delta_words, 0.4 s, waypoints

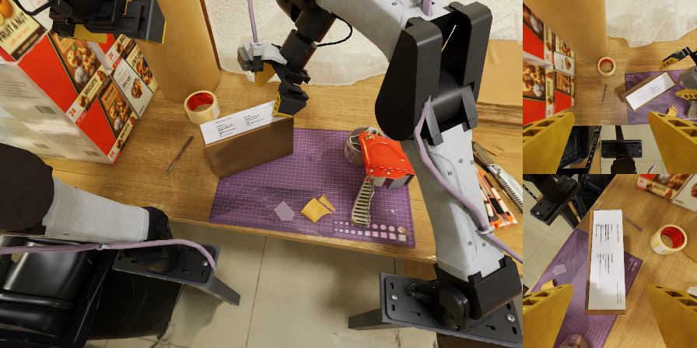R -23 401 433, -56 80 -21, -34 1 94, 94. L -239 232 411, 9 88 46, 98 1 -20, 94. Camera 581, -8 85 52, 100 9 0

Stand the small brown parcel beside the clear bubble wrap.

R left 34 down 61 near 24 tipnear 1 tipright 1
